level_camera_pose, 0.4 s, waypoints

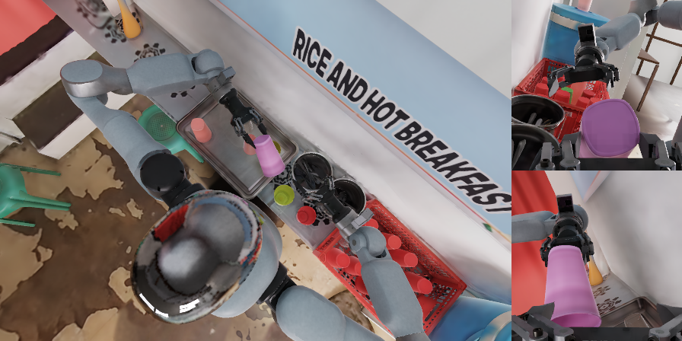R 152 844 187, -63 7 78, 72 42 55, 101. L 13 814 282, 59 24 -77, -71 -30 -63, 57. Camera 1142, -1 98 22, 100 1 0
R538711297437507578572542555101 L503703320559524423429470437057

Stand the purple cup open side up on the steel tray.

R542703287454480587562563547101 L514697317573490433438451439047
